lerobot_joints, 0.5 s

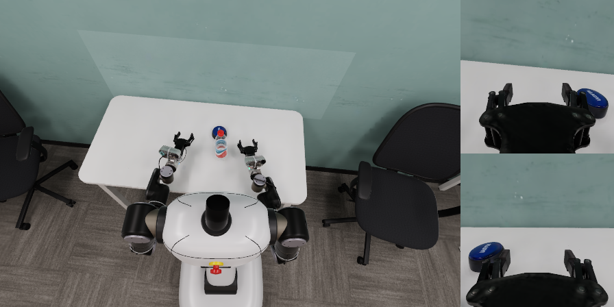R joints -4 9 -15 -92 11 -4 -4, 528 -128 84, 98 19 -8, 18 -98 -10, 67. L joints 2 12 8 -87 -7 -4 -5, 553 199 104, 97 -23 -8, -21 -96 16, 67. Camera -185 -29 1203, 50 -1 -87, 1 -100 2
{"right_j1.pos": -4.3, "right_j2.pos": 9.2, "right_j3.pos": -14.6, "right_j4.pos": -91.7, "right_j5.pos": 11.2, "right_j6.pos": -3.5, "right_j7.pos": -4.0, "right_grip.pos": 100, "left_j1.pos": 2.2, "left_j2.pos": 11.5, "left_j3.pos": 8.2, "left_j4.pos": -87.2, "left_j5.pos": -7.3, "left_j6.pos": -4.1, "left_j7.pos": -5.3, "left_grip.pos": 100}

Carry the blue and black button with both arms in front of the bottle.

{"right_j1.pos": -1.2, "right_j2.pos": 7.6, "right_j3.pos": -11.8, "right_j4.pos": -91.7, "right_j5.pos": 21.9, "right_j6.pos": 4.3, "right_j7.pos": 0.9, "right_grip.pos": 100, "left_j1.pos": -0.9, "left_j2.pos": 8.7, "left_j3.pos": 6.6, "left_j4.pos": -86.1, "left_j5.pos": -16.0, "left_j6.pos": 2.9, "left_j7.pos": -9.1, "left_grip.pos": 100}
